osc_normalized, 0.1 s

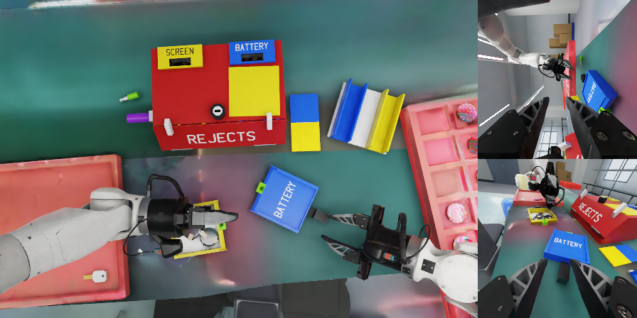R 227 -152 72, 24 82 -52, 97 -21 12, 41. L 256 54 130, -1 -100 0, 2 0 -100, 30. Camera 301 -1 868, 9 5 -99, 0 -100 -5

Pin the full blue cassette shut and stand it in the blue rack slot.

[0.016, -0.019, -0.006, 0.015, 0.031, -0.067, 0.02, 0.000, 0.000, 0.000, 0.000, 0.000, 0.000, 0.25]
